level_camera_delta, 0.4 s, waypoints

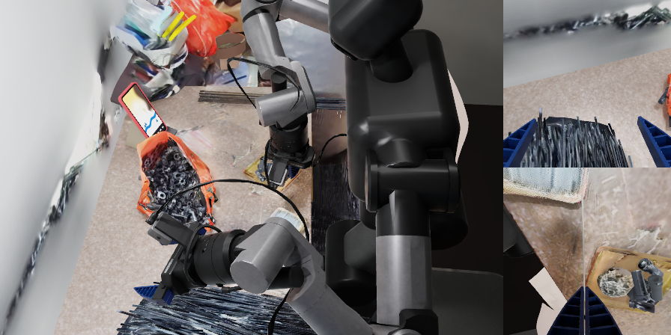R 89 1067 940, 7 99 15, -92 0 40, 1. L -194 898 560, -76 58 29, 34 -2 94, 102. Camera 1133, -1 74 67, 100 1 0

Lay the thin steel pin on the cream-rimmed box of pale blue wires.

R499500424500504500499
